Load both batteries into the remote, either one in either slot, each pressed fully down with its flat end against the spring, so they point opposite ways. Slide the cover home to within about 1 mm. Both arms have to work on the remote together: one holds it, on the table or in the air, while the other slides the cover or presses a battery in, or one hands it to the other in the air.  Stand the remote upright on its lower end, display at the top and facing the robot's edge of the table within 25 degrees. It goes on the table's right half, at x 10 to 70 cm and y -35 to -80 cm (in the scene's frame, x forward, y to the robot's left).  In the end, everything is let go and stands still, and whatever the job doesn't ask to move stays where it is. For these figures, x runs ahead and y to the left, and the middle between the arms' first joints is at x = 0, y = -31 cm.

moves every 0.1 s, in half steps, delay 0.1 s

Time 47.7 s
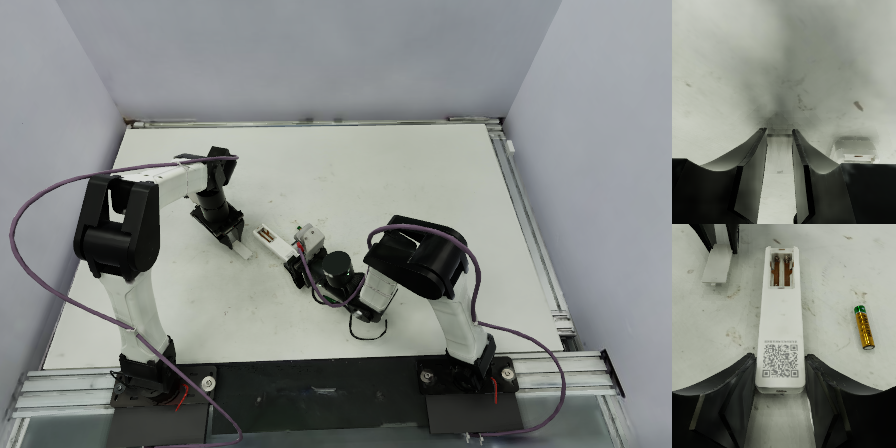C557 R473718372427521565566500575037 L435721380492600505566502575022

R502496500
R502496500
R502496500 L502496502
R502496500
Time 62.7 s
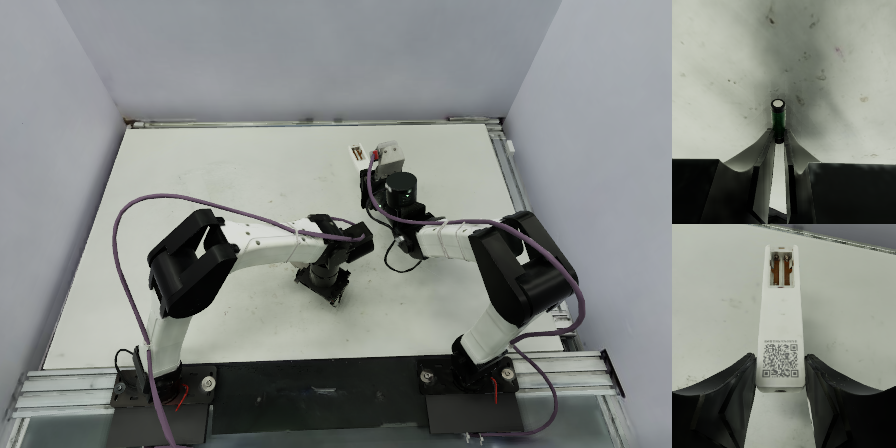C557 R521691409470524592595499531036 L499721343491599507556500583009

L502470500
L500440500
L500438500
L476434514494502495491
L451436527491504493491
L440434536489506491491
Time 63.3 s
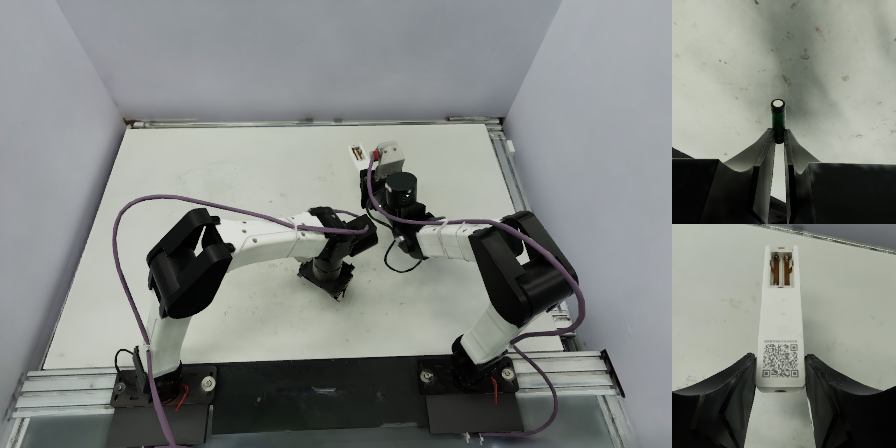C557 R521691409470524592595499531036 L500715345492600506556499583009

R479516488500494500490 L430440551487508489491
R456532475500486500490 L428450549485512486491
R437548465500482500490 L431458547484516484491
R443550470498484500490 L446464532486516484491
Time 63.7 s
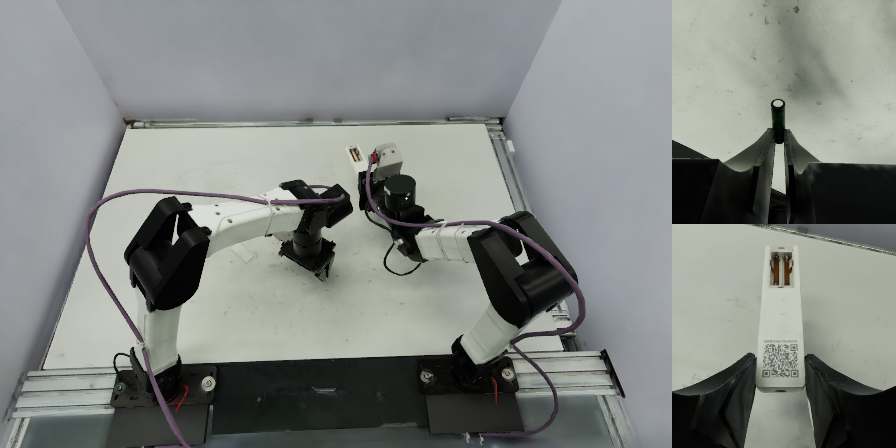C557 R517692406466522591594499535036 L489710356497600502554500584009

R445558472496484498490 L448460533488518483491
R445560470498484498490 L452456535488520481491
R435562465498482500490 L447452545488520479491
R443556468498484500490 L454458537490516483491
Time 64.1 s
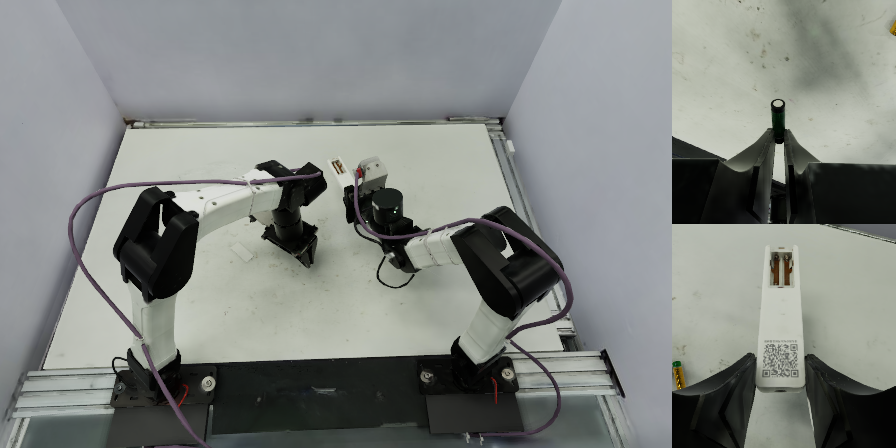C557 R508698401458523588590499543036 L481707364504600497557500582009

R444548464498484498490 L448466537488516485491
R444538462500482500490 L446474530484518484491
R433538453500480500490 L442476538480520482491
R444542458496482498490 L448484531481516486491
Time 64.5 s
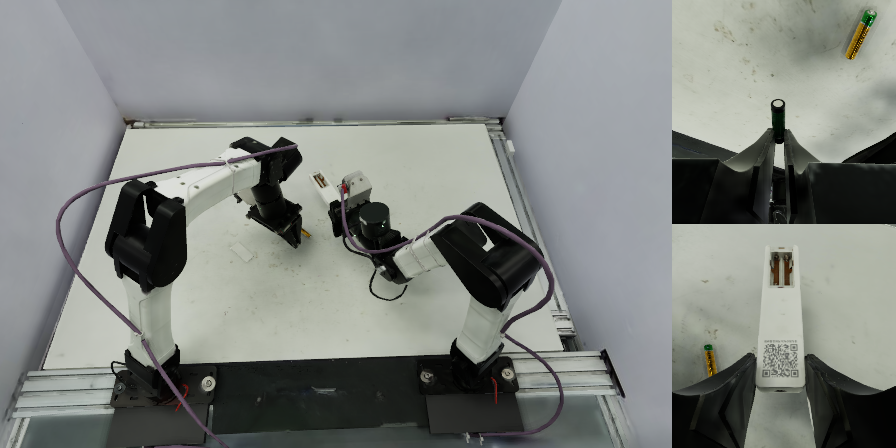C557 R499702395449521584586500552036 L474702373511599494560498580009

R446540456496482496490 L444482530482516484491
R449534454496482498490 L447480526482518484491
R440534445496480498490 L444472534480518480491
R451536450496484496490 L451476527482516482491
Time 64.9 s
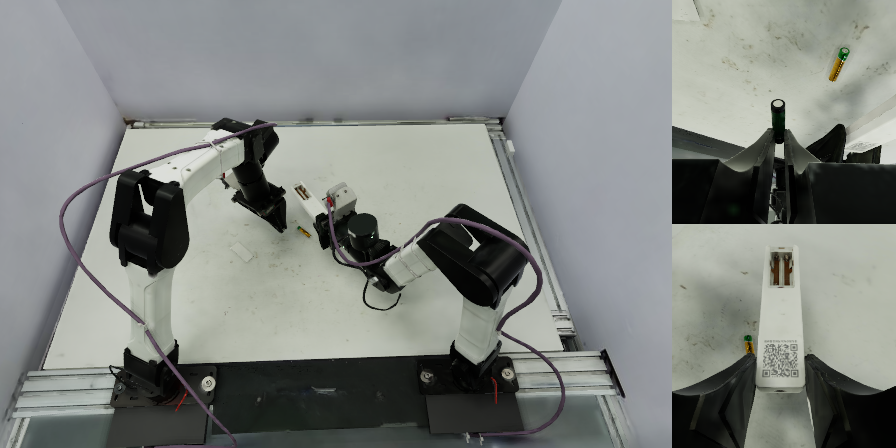C557 R490704388441521578580500560036 L466700382516598489562499578009

R449542446494482495490 L466484502483512488491
R452544445496482496490 L486490476485512490491
R448546442496482496490 L503488470489510493491
R447558436497480494490 L507490477493508493491
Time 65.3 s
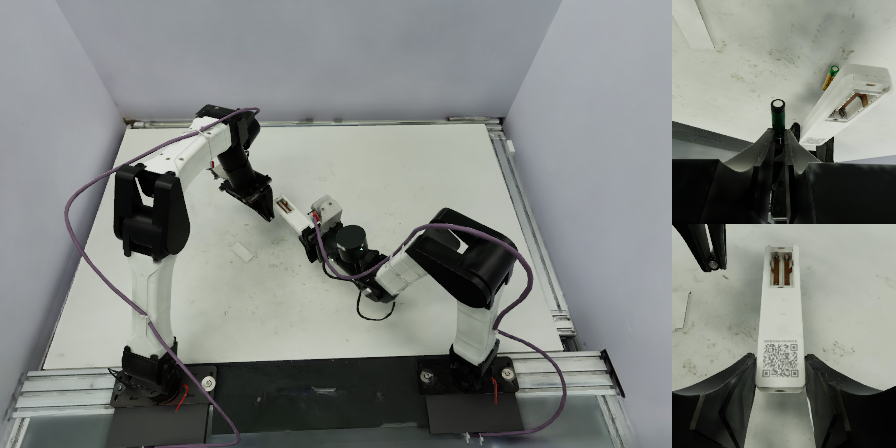C557 R481707380433521572573500568036 L460699385519597484564500577009

R450562438496480496490 L506490481493508493491
R468554458496488496490 L506490483495506493491
R484546476496494496490 L504514484495506493491
R497536492 L503534490496504496491
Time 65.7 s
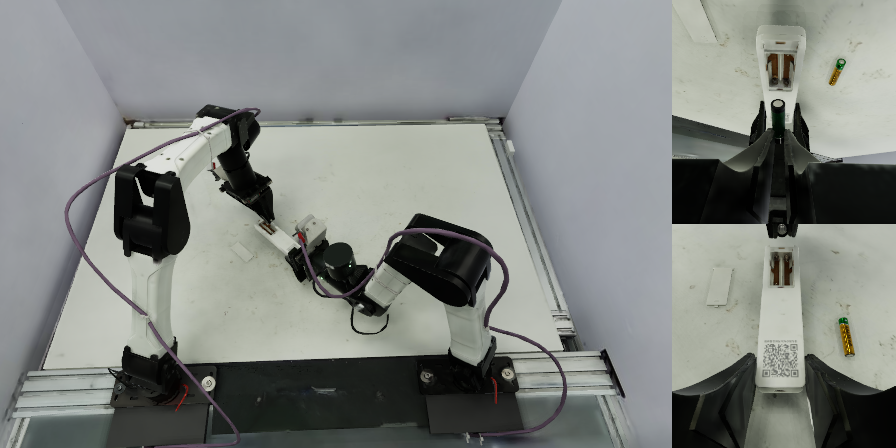C557 R474713372428523565567500574036 L461699384520596482565500576009

R500534498 L501548494
R502540496 L502550500
R504538496 L503542508
R504536496 L503540508
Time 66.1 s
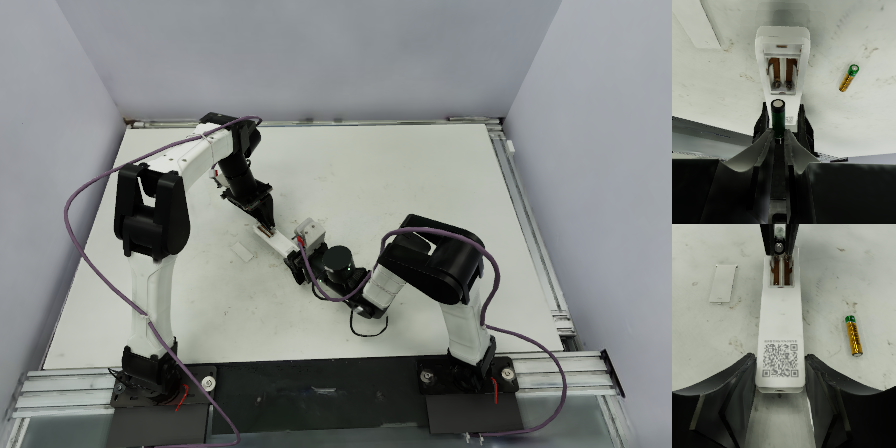C557 R474714372427522565567500574036 L461704382521596479566502575009

R504534496 L503536508
R504538496 L503538506
R504538496497500494490 L501536506
R504538496497500494490 L501538506
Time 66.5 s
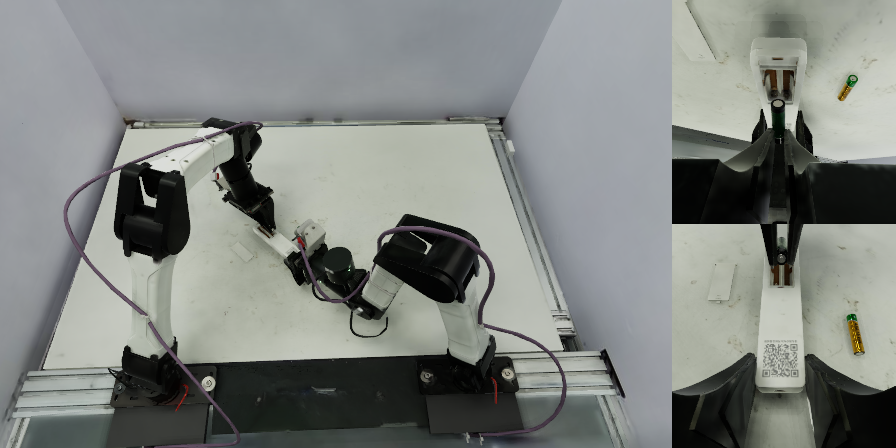C557 R474715372427521565567500574036 L461707382521596481566501575009

R504538496497500494490 L502538504
R504536496497500494490 L502534504
R504532496497500494490 L502528504
R504530496496500496490 L502522502
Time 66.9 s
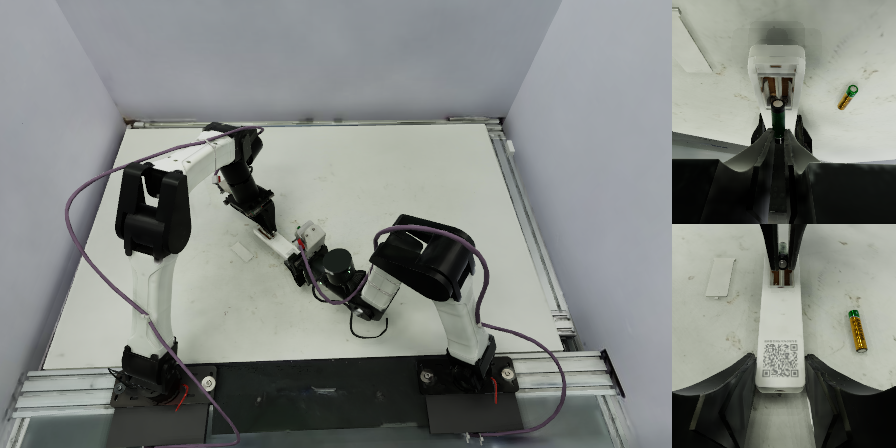C557 R474716372427521565567500574036 L461709382521596481566501575009

R504528496 L502518502
R504528496497500494490 L500518500
R504528496497500494490 L500514500
R502516496 L500510500
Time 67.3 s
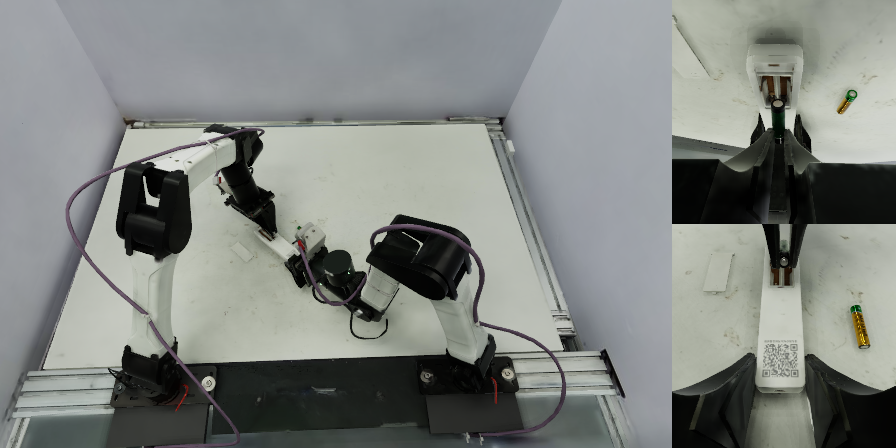C557 R474718372428522565567500574036 L461711382521596481566500575009

R502510498 L500504502
R502510498
R502510498
R502510496
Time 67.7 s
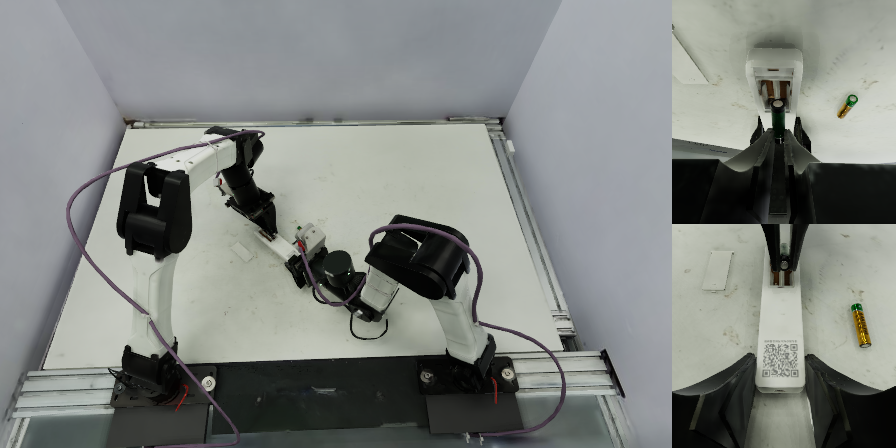C557 R474718372428522565567500574036 L461712383521596481566500575009

R502510496
R502510498
R502510498
R502510498
R502510498
R502510498
R502510498
R502510498
R502508498
R502508498
R502508498
R502508498
R502508498
R502508498
R502508498
R502502498 L506502503
R500496500500500500490 L511506507
L509510509
L509514509502498500491
L506508505
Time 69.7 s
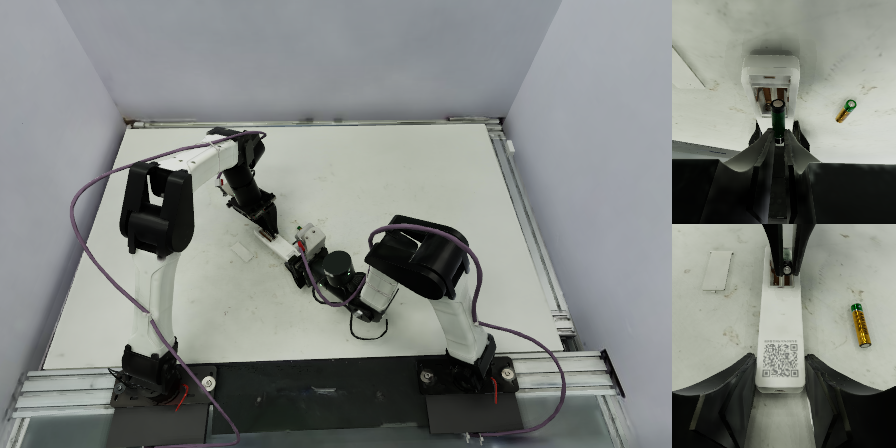C557 R474718372428522566567500574036 L461714383521596480567501575009

L503508506
L501514508
L501514506
L495514508
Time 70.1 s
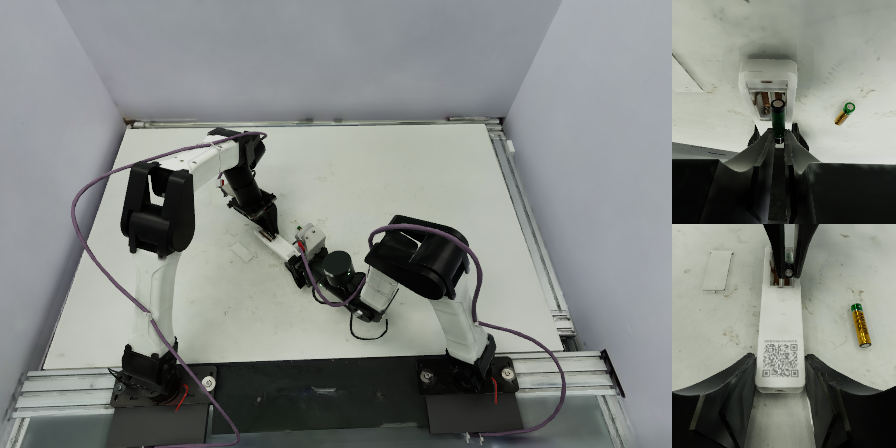C557 R474718372428522566567500574036 L462714384521596481567500575009

L491516507
L489514507
L491514505
L493512505
L493512505
L493512505
L493512505
L493512505
L494512503
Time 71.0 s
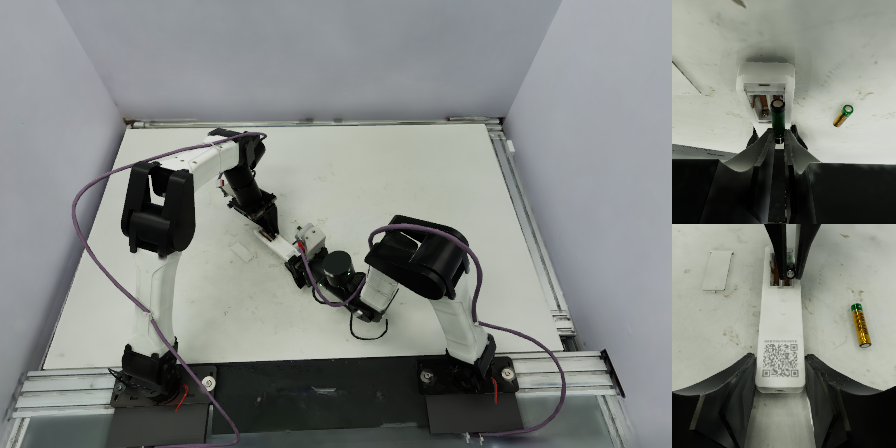C557 R474718372428522566567500574036 L461715384521596480566501575009

L496508502
hold
L500496502
R500496500 L500494502
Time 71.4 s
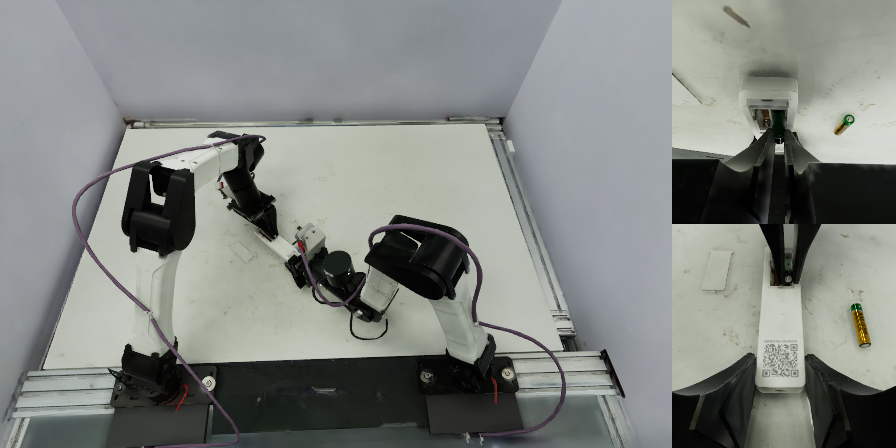C557 R474718372428522566567500574036 L461717384522596480566501575009

R500496500 L500494502
L500494500
L500496502
L500496502
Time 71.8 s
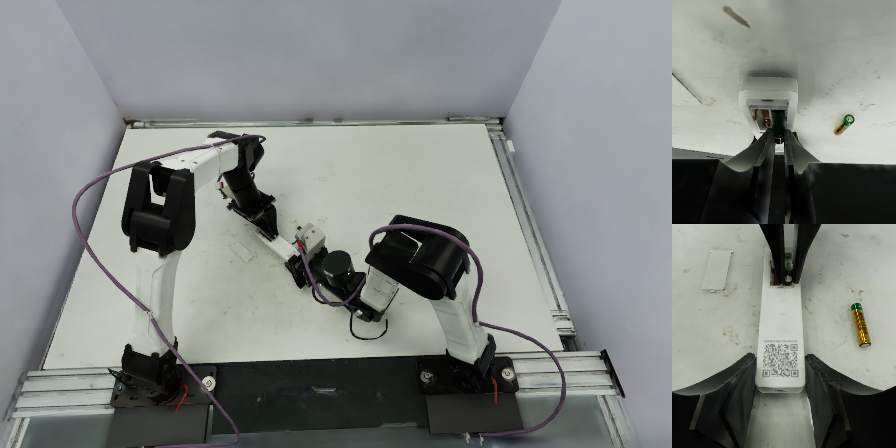C557 R474718372428522566567500574036 L461717384522596480566501575009

L500496502
L500496502
L500494502
L500496502
L500496502
L500496502
L500496502
L500496502
L500496502
L500496502
L500496502500500500514
L500496502500500500509
L500496502502500500508
L502496500
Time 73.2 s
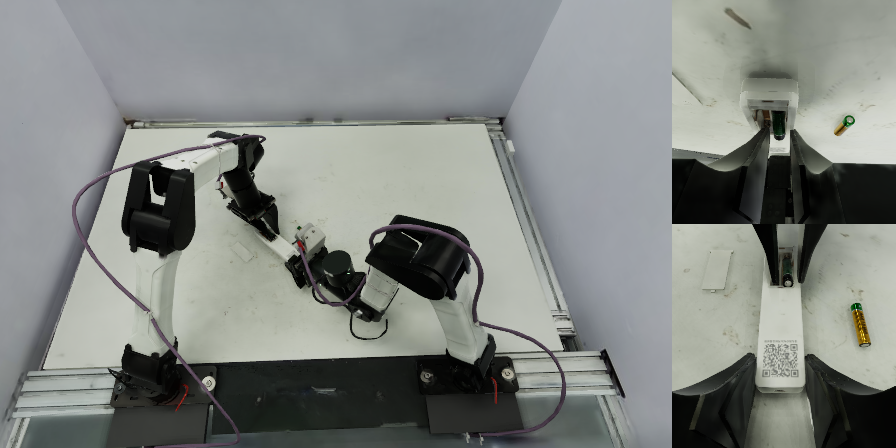C557 R474718372428522565567500574036 L461717384521596480566501575018

L502496500
L502496500
L502496498
L502496498
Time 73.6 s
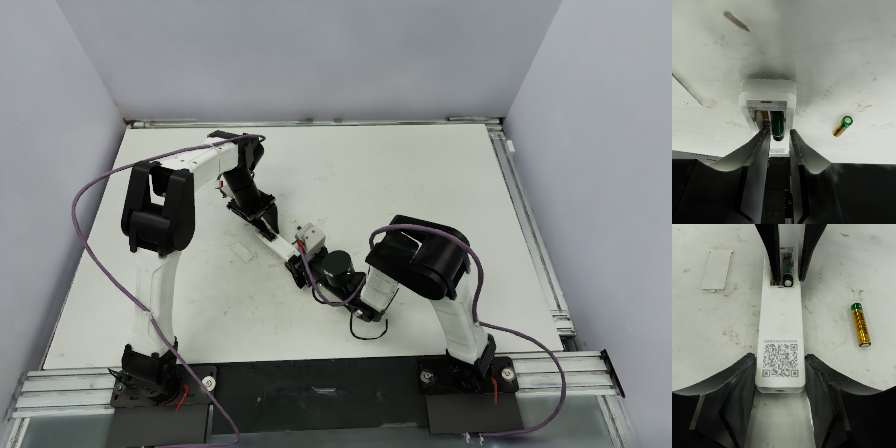C557 R474718372428522565567500574036 L460717385521596482566500575018

L502484496509500509500
L502470496518500520500
L500458496527498531500
L505456494530498537500
L501480494530496539500
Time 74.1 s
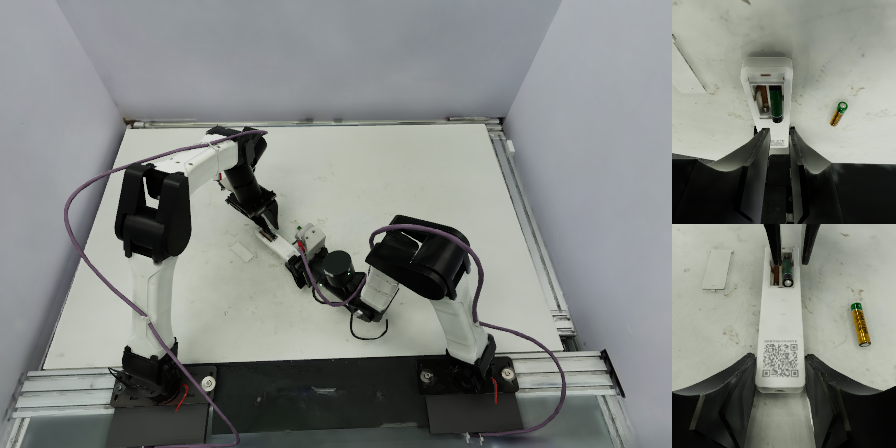C557 R474718372428522565567500574036 L462709385512599493567497574018

L494504495530494543500
L488520497529492545500
L488522503531490546500
L489518507535492544500
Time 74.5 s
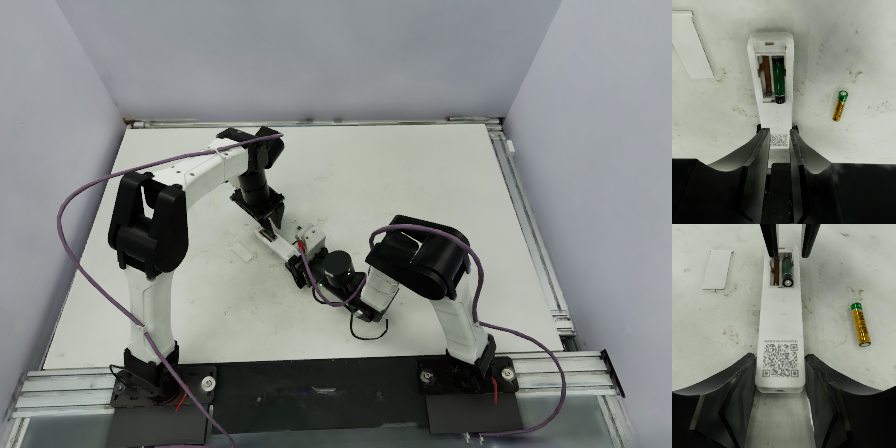C557 R474718372428522565567500574036 L462708382493600507568500573018

L489512511538492542500
L487510513531492531489
L486508515522492522489
L486510515513492513492
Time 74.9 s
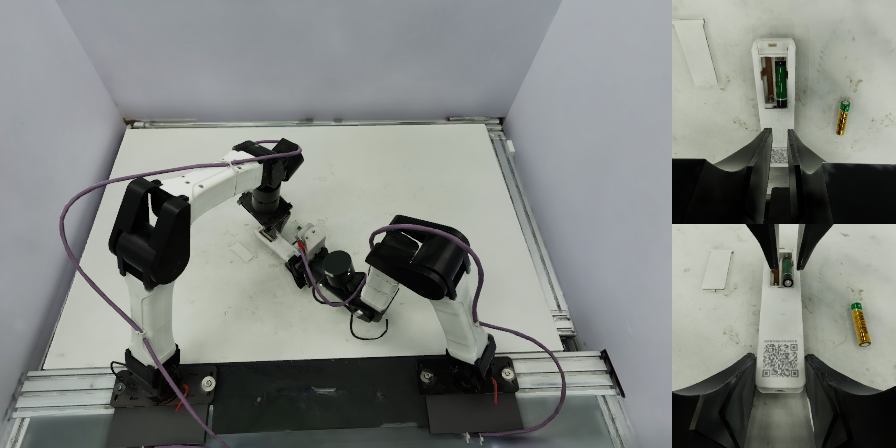C557 R474718372428522565567500574036 L463708382479596520568500573006

L487510511507494511500
L489512507505494509500
L491512505503496506500
L494518503502496504500
